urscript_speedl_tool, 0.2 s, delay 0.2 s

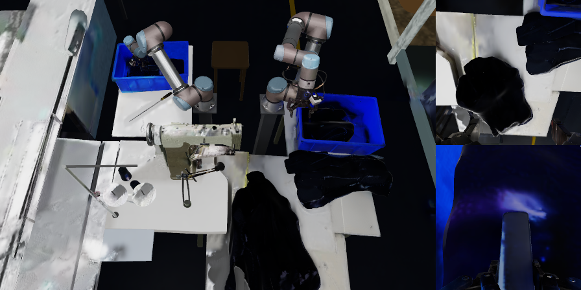R -538 2032 1732, 29 96 2, 6 0 -100, 44. L 433 1434 894, -2 87 -49, 100 0 -4, 88. Camera 2087, 0 89 45, 100 -1 0

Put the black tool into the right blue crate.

speedl(in_tool([-0.001, 0.000, -0.003, 0.00, -0.01, 0.01]), a=5) # right
rq_move(65) # right
speedl(in_tool([0.000, 0.000, 0.000, 0.00, 0.00, 0.00]), a=5) # left
rq_move(0) # left
